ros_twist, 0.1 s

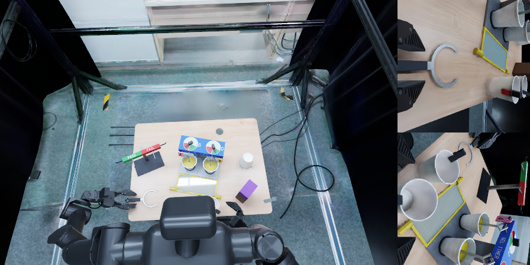R 154 -130 135, 60 55 -58, 68 -73 1, 107. L 247 322 24, 3 -81 -58, -100 -4 0, 47. Camera 9 -38 1379, 42 -1 -91, -5 -100 -1

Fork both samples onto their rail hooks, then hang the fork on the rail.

right_twist: {linear: {x: 0.000, y: 0.000, z: 0.000}, angular: {x: 0.00, y: 0.00, z: 0.00}}
right_gripper: {position: 0.106}
left_twist: {linear: {x: -0.009, y: 0.011, z: -0.001}, angular: {x: -0.06, y: -0.01, z: -0.02}}
left_gripper: {position: 0.004}
